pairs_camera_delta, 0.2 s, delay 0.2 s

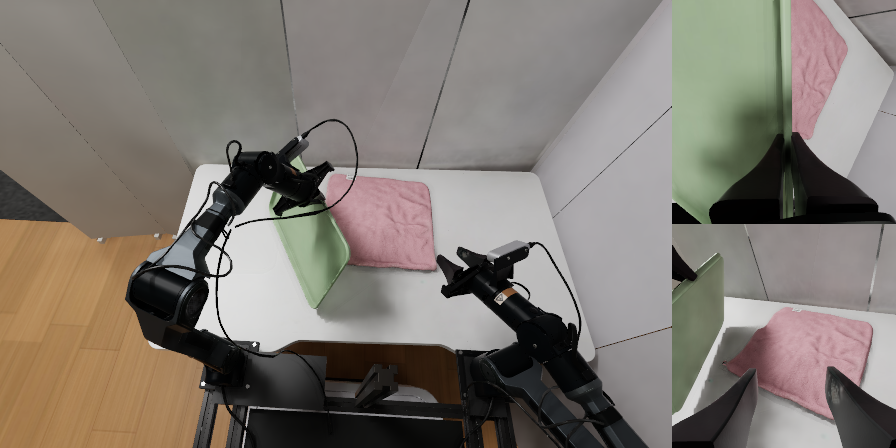R 248 70 749, -46 -52 72, 89 -27 37, 50. L -40 -63 824, 47 18 86, 75 -60 -29, 6. Camera 953, 0 -50 -87

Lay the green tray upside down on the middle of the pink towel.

R: position x=-59 y=-20 z=+13 rotation rx=+1.9 ry=-6.2 rz=-3.7 grip=-1 | L: position x=-22 y=-38 z=-23 rotation rx=+2.4 ry=-1.2 rz=-13.1 grip=-6
